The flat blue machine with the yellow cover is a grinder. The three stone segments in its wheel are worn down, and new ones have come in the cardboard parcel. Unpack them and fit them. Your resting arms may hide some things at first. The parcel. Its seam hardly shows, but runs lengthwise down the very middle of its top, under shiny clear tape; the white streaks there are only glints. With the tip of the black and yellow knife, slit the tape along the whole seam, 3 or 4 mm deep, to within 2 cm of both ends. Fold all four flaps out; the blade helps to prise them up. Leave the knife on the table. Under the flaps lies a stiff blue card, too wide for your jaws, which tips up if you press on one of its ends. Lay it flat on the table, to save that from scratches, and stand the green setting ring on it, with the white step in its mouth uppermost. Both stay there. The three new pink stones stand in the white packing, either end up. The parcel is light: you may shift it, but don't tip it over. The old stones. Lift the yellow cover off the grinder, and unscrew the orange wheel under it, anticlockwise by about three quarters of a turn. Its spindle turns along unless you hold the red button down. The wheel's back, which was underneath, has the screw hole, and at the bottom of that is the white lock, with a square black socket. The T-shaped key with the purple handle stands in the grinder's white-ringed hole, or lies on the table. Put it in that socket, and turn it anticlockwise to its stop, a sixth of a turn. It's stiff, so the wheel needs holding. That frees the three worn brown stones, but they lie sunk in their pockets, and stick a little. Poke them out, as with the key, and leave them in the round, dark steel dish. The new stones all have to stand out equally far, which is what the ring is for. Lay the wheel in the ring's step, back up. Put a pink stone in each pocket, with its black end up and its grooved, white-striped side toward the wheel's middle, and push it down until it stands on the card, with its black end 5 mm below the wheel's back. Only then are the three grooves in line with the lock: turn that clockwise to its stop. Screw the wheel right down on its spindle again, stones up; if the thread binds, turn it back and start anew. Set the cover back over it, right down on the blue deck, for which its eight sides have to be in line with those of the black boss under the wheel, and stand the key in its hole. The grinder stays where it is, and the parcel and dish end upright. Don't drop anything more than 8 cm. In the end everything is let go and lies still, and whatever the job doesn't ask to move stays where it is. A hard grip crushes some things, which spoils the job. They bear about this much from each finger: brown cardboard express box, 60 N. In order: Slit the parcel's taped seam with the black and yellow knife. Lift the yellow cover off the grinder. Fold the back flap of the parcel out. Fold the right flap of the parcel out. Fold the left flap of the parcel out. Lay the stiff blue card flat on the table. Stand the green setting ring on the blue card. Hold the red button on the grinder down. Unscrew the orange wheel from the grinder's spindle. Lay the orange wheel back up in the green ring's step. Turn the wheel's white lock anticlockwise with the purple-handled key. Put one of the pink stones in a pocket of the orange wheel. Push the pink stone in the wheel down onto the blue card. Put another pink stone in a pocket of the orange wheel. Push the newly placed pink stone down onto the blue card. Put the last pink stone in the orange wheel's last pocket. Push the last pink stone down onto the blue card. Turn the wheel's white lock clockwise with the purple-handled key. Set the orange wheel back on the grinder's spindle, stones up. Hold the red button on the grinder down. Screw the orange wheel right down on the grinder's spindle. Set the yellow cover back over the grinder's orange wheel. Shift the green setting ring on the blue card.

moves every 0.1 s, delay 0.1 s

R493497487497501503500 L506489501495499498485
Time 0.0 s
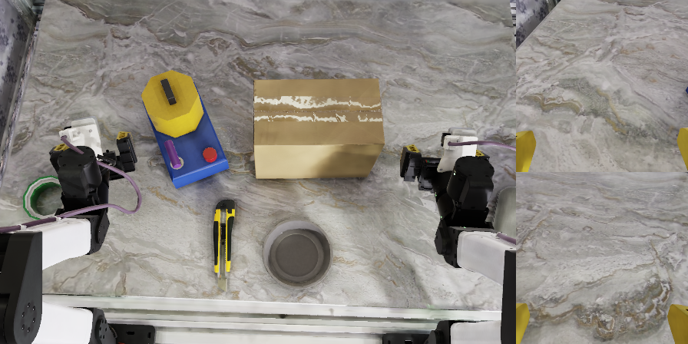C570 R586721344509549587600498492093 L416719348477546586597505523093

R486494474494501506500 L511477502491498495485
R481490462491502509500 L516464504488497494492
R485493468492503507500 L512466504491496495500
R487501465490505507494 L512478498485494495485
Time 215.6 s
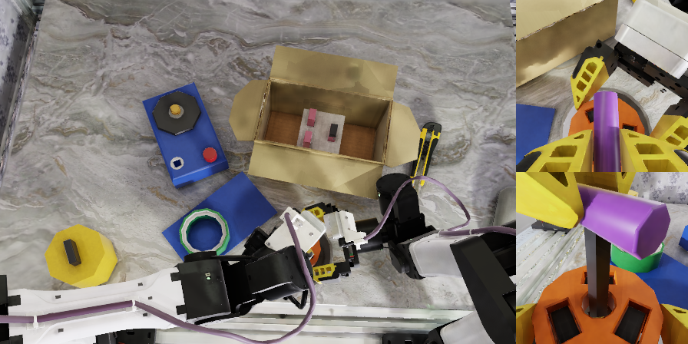C570 R516716293403517485485502599078 L515699293545571554577499436015

R500502501 L493506499499470504490
L491506498500471505490
L490506497501472506490
L488505497501472506490
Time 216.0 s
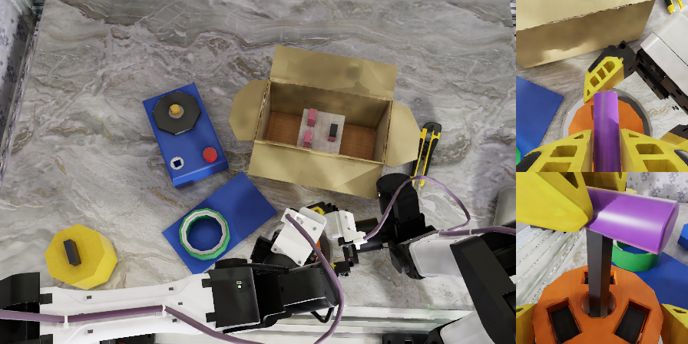C570 R516716293403518485486502599078 L516700294529572562591499459015

L487505496501472507490
L494503496501473503490
L501502497502473499490
L500502497503479498490
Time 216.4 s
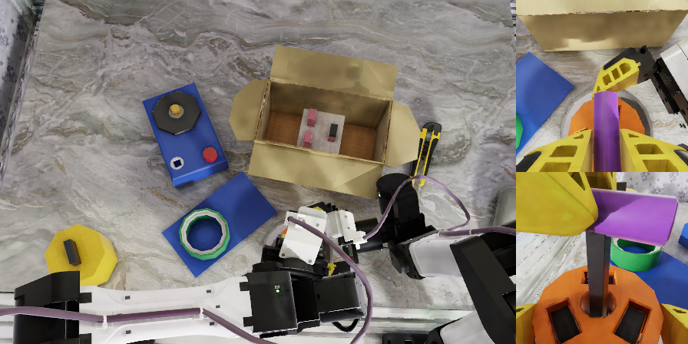C570 R516716293403517485485503599078 L516700293512574566598500482015

L500503500503485497490
R500502502 L500503501504488496490
R501502503 L501503502504490497490
R501502503 L509501503504497493490
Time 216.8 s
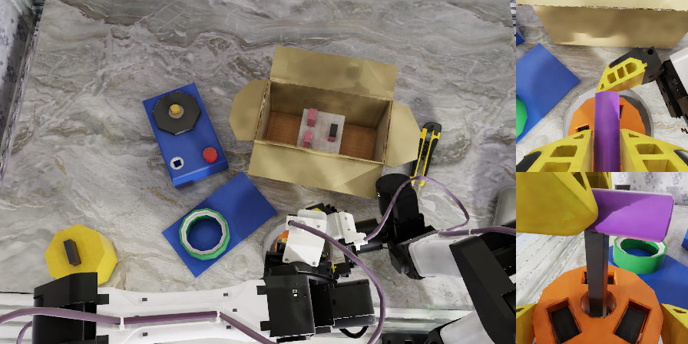C570 R515715292403517484484502599078 L515699292507574567599501489015

R501502503 L516498505505503489490
R501502503 L515498505505509489490
R501501502 L514496504505514490490
L509496501503517495490
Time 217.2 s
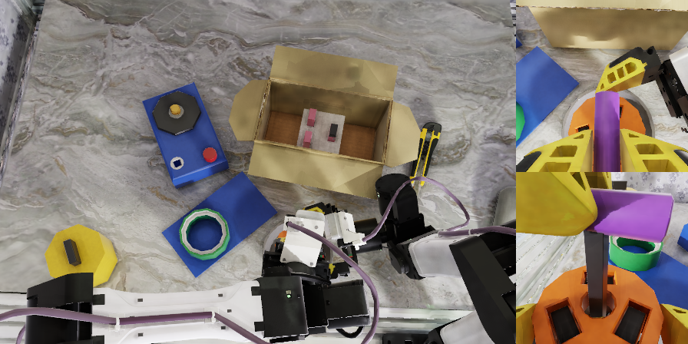C570 R515716294403519486486500599078 L515700293510572568599499486015

R501497498497499501490 L505496499502517498490
R501497497497498501490 L503497498501516501490
R501497496498498502490 L503494498501512501490
R501497496499497502490 L504490498501508500490
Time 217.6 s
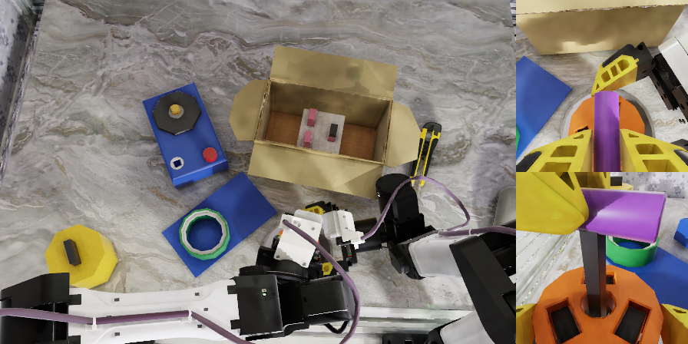C570 R516717294403520488488501599078 L515701293520572567596498474015

R500496496500497502490 L503488498501506500490
R500497496500497502490 L502485498501504499490
R499496497501497502490 L501483499501504499490
R499497498502498502490 L501481499501503499490
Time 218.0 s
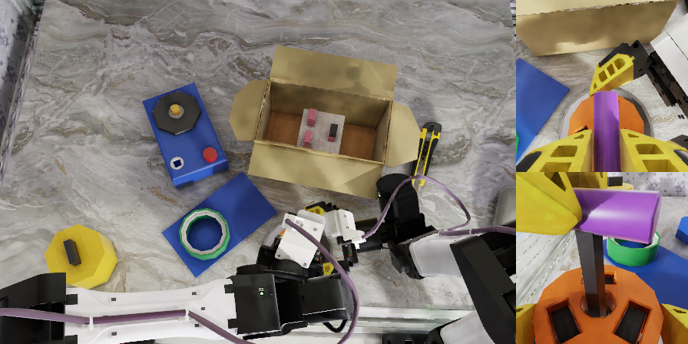C570 R516717294403520487488504599078 L516701293521572566595499470015

R499497498 L501481500501503499490
R499498499 L501482500502503499490
L501483501502503499490
L501483501502502499490
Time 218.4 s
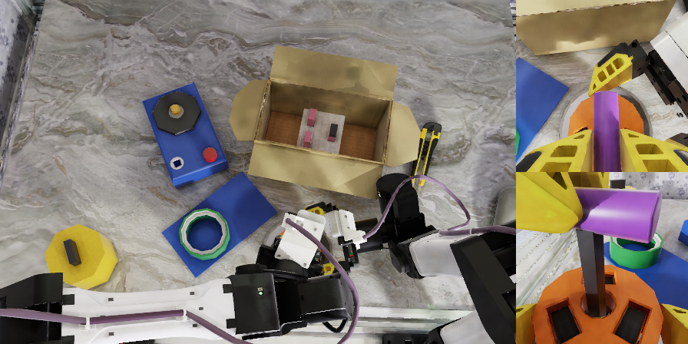C570 R516716293403518486486504599078 L516700293522573565595499470015

L501484501503502499490
L501484501503502499490
L501486501503502498490
L501488502
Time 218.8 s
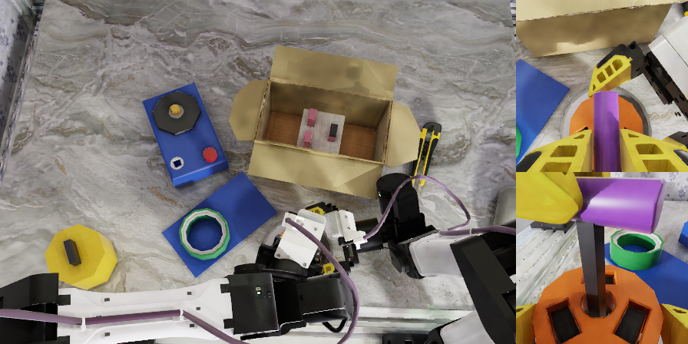C570 R516716293403518485486503599078 L515699293523573565595499468015

L502492502
L503497502
R500501498 L503499503
R500501498 L503499503
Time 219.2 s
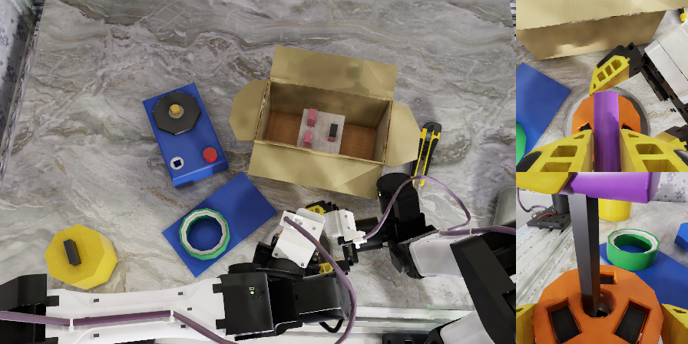C570 R516716294403518487486501599078 L515697292524573564594499467015

R500501498 L503499503
R500501498 L503499502
R500501498 L503499502
R500501497 L503499502
R500500497 L503500502
R500500498 L502500502
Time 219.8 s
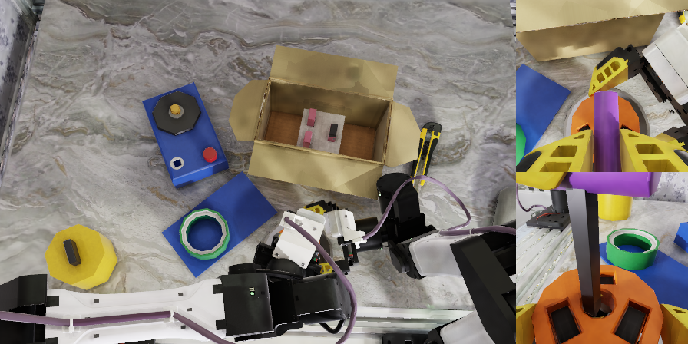C570 R516716294403518487487501599078 L515696292524572565594499467015

R500500498 L501501501
R500500498 L500502501
R500500498 L500502500
R501500498 L500503500
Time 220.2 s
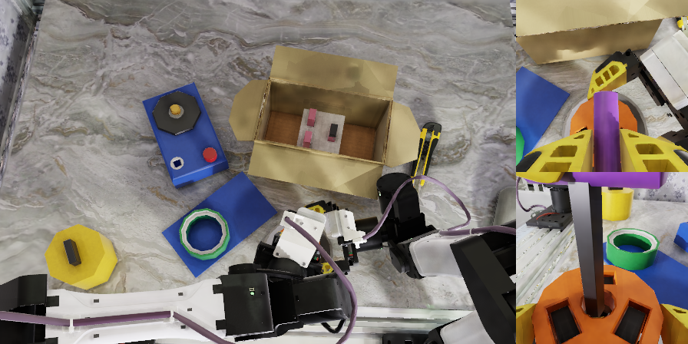C570 R516716294403518487487500599078 L516696293524571566594498467015

R501500498 L500503500
R501500498 L500503500
R500500498 L500503500
R500500498 L500502500
R500500498
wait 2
L495494500499500503490
L491488499499500505490
L495479500499500502490
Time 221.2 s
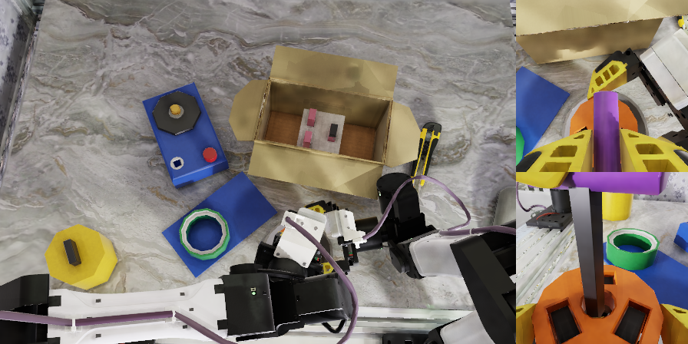C570 R516716294403518487487500599078 L516695293524571566594499467015

L499474501500500499490
L500477507500506498490
L501481514500513499490
L496488517498519502490
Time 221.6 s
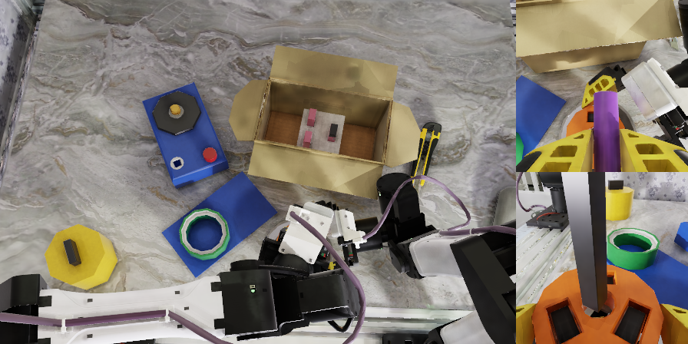C570 R516716294403518487487501599078 L518689293527570566594497465015

L494490518497522502490
L493495511497521502490
L498498502497517502490
L501499496497513500490
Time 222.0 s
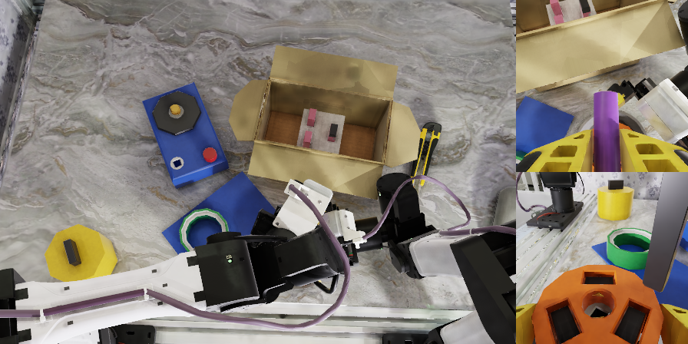C570 R516716294403519487487501599078 L516687300533572561588500452015

L501501495497509499490
L499503496498506498490
L497506497498504498490
L497507498498503497490
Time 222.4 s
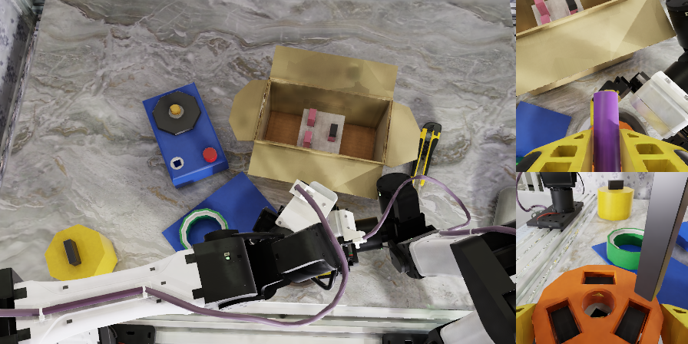C570 R516716294403518487487501599078 L517688300536573558584501446015

L498503498498503496490
L499502499498503496490
L499502499498502496490
L498502499498502496490
